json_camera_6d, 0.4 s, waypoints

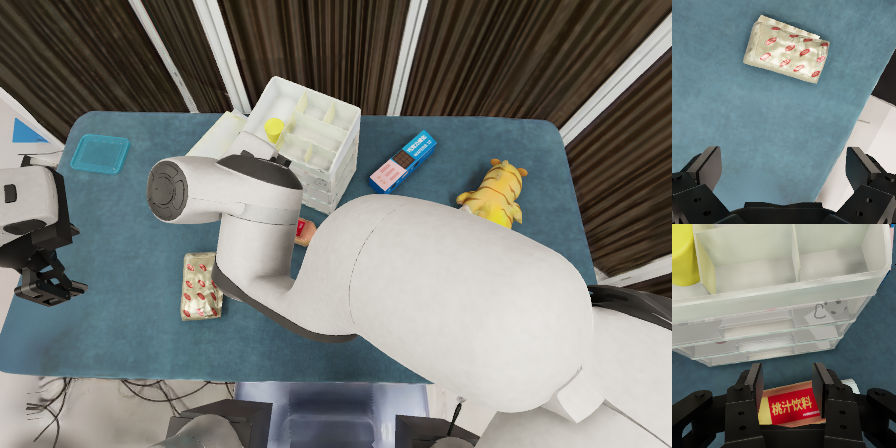R -113 -72 729, 25 -10 96, 84 52 -16, 35. L -384 53 532, -1 35 94, 36 88 -32, 85. Camera 850, -1 -37 -93
{"right": {"position": [-0.113, -0.072, 0.729], "rotation": [0.482, -0.849, -0.217, 0.840, 0.518, -0.163], "gripper": 0.035}, "left": {"position": [-0.384, 0.053, 0.532], "rotation": [0.933, -0.334, 0.131, 0.359, 0.876, -0.322], "gripper": 0.085}}

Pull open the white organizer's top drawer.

{"right": {"position": [-0.128, -0.083, 0.754], "rotation": [0.400, -0.882, -0.248, 0.879, 0.446, -0.170], "gripper": 0.035}, "left": {"position": [-0.384, 0.054, 0.532], "rotation": [0.933, -0.334, 0.131, 0.359, 0.875, -0.324], "gripper": 0.085}}
